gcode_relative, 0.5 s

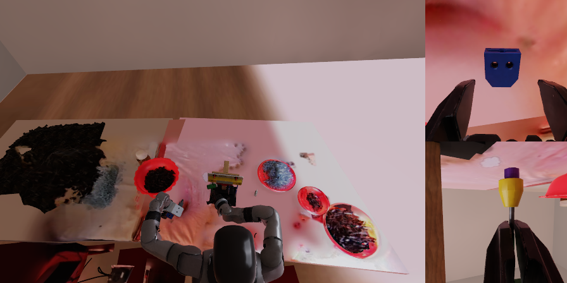R 359 77 105, 80 44 -40, -48 88 0, 4. L 260 304 47, -1 1 -100, -93 36 1, 57. Camera -116 58 1077, 65 3 -76, 6 -100 1

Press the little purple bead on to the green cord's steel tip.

T1 G91 G1 X0.1 Y-0.5 Z-0.3 A0.3 B-0.1 C0.5 S21.5
T2 G91 G1 X0.1 Y-0.4 Z-0.1 A0.2 B0.2 C-0.5 S57.5
